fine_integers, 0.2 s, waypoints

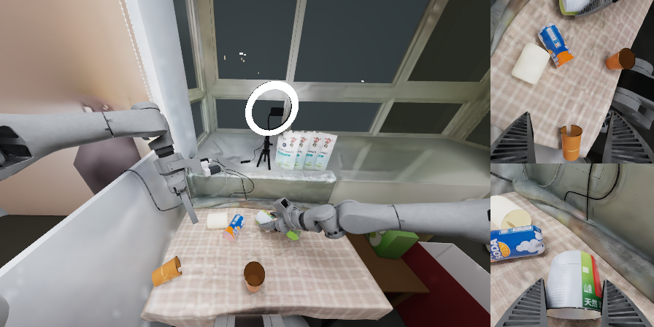R 512 -99 58, 55 44 -71, 69 -72 9, 87. L 420 220 222, -21 -26 -94, -83 -46 31, 119. Base. Camera 37 24 668, 86 -2 -50, -1 -100 2
51241,-9941,5766,-25161,-10629,-10795,8651,41996,22002,22184,24299,-14028,-742,11876,0,0,0

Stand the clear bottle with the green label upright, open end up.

51203,-9910,6119,-24904,-12612,-11265,8398,41992,22001,22195,24311,-14013,-758,11875,-7,-2,-3
